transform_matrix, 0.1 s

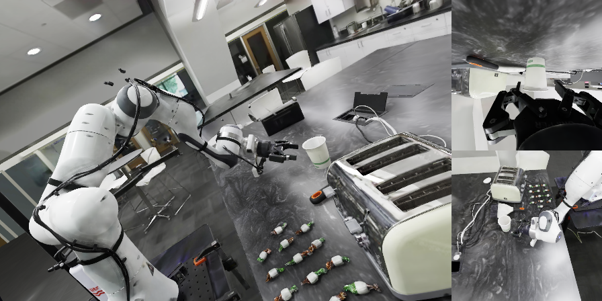R 666 224 87, 68 -60 -42, 66 75 -2, 88. Camera 309 -533 512, 13 94 -31, 84 -27 -47
matrix: -0.330 0.656 0.679 0.666 0.262 0.755 -0.601 0.224 -0.907 -0.020 -0.421 0.087; gripper: 0.088

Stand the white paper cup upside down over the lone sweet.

matrix: -0.296 0.656 0.694 0.676 0.257 0.755 -0.604 0.223 -0.920 -0.001 -0.392 0.088
